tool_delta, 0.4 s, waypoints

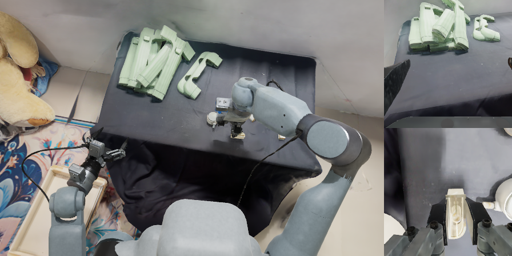R 186 1121 499, 1 100 -3, 9 3 100, 19. L -260 1006 453, 35 24 91, 93 1 -36, 101. Camera 1168, 1 91 42, 100 -2 0

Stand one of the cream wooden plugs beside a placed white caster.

R500500516500500500487
